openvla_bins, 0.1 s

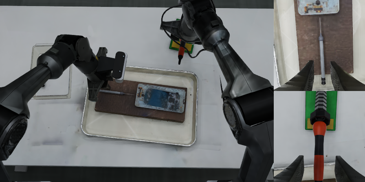R 148 -161 862, 4 10 99, 97 22 -6, 41. L -87 -24 862, 30 37 88, -14 93 -34, 21. Camera 904, 0 -35 -94

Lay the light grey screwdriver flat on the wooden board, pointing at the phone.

128 128 128 128 128 128 94 128 128 128 128 128 128 48
